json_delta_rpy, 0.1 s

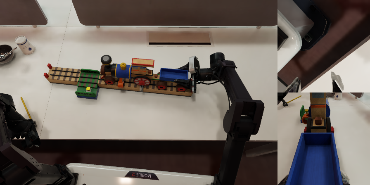R 474 -132 136, 4 97 -25, 100 -4 0, 52. L 136 423 129, -27 -21 -94, 69 64 -34, 37. Camera 15 5 878, 43 4 -90, 8 -100 0

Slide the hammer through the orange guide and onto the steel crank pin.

{"right": {"grip": 0.12}, "left": {"position": {"x": 7.3, "y": 8.4, "z": -5.5}, "rotation": {"roll": -2.2, "pitch": -3.4, "yaw": -0.3}, "grip": 0.44}}
